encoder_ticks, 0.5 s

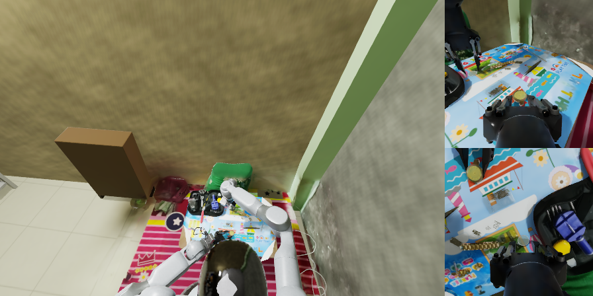R joints 24 88 -79 47 -9 15 -67, 621 -1 12, 12 -7 -99, 42 91 -1, 35. L joints 56 -54 10 -108 -26 29 5, 441 -18 12, 56 -63 -54, -74 -67 0, 33. Camera -43 26 1274, 70 4 -71, 9 -100 3
2318,3048,1147,2587,1943,2216,1281,35,2688,1437,2164,819,1754,2378,2108,33

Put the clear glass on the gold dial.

2316,3050,1147,2582,1944,2218,1280,35,2688,1437,2164,819,1754,2378,2108,27
